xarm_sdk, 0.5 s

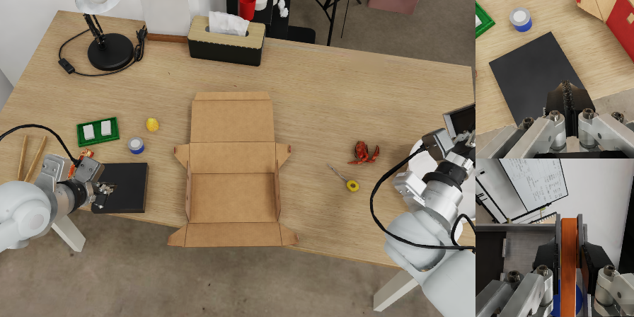R 697 -446 389, 85 -50 15, -31 -25 92, 20. L 541 306 151, 54 -16 -83, -26 -96 2, 0. Camera 170 -43 1049, 48 7 -88, 15 -99 0
right.set_servo_cartesian([697.3, -445.8, 389.4, 80.7, -21.7, 63.1])
right.set_gripper_position(169)
left.set_servo_cartesian([541.5, 306.3, 151.1, 178.7, -34.0, -14.5])
left.set_gripper_position(0)

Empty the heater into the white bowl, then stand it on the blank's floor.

right.set_servo_cartesian([730.1, -385.2, 422.6, 95.4, -30.1, 57.8])
right.set_gripper_position(0)
left.set_servo_cartesian([541.4, 306.6, 150.9, 178.7, -34.0, -14.5])
